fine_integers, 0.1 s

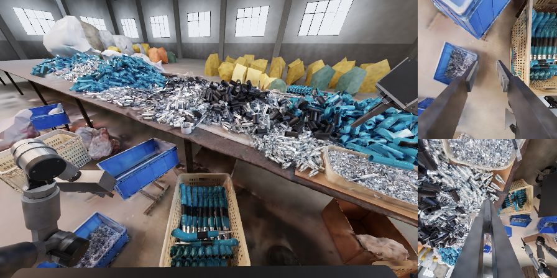R 525 -468 239, 26 26 -93, -91 40 -14, 0. L 474 394 -54, 28 0 -96, 0 -100 0, 28. Base. Camera 137 0 441, 83 -1 -56, -1 -100 1
52456,-46828,23852,-15440,22953,1046,0,47404,39407,-5422,31080,-72,4507,2755,0,0,0

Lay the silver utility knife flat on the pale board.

52415,-46875,23806,-15625,22813,1038,2400,47404,39417,-5417,31069,-82,4528,2761,0,2,6
